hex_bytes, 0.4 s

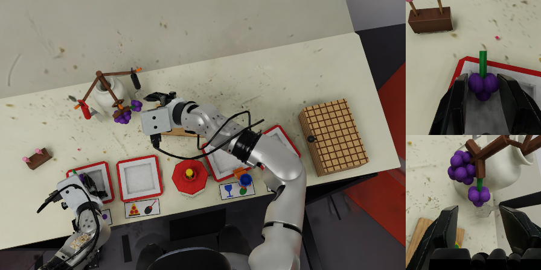R -125 820 309, -75 57 34, -10 -61 79, 41. L -297 907 160, -42 52 74, 87 0 49, 27. Camera 935, 0 96 29, 100 0 0

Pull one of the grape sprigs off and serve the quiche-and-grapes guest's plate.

8008027FA8008008007E18088007FC800800800B0B
